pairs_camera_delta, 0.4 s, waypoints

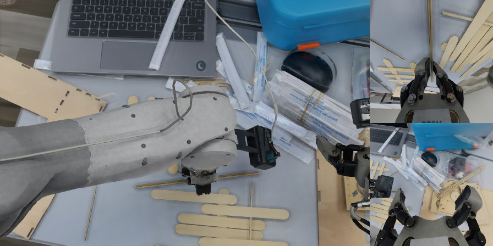R 270 15 940, -12 -54 84, 99 -13 5, 126. L 25 95 1044, 0 37 93, 12 92 -37, 5. Camera 1023, 0 -37 -93

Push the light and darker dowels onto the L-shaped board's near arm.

L: position x=+2 y=-9 z=-14 rotation rx=+0.5 ry=+0.3 rz=-0.2 grip=-5
